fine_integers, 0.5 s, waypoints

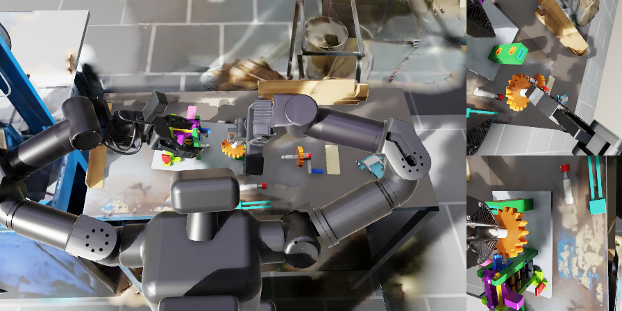R 350 -88 262, 38 25 -89, -1 96 27, 16. L 346 25 279, 22 -79 -58, -94 -32 7, 93. Camera -323 -65 1276, 52 -1 -85, -2 -100 0
34974,-8803,26194,532,27294,3732,1587,34569,2473,27910,19492,-13392,9451,9339

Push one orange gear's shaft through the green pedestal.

35440,-4163,28305,-77,27375,4310,116,34577,2489,27909,19498,-13388,9461,9416
